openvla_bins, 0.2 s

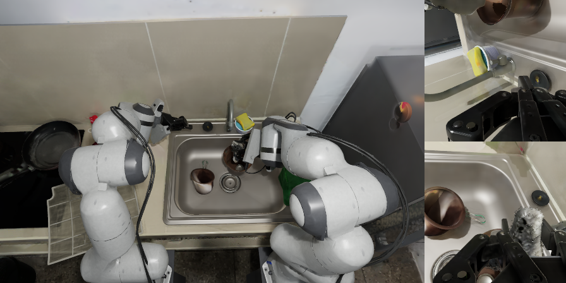R 105 22 1191, -68 -7 73, 30 -94 19, 42. L -108 -70 1253, 81 17 57, -59 33 74, 1. Camera 1208, -1 -50 -87

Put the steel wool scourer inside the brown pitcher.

128 136 143 128 128 128 9 128 128 128 128 128 128 1
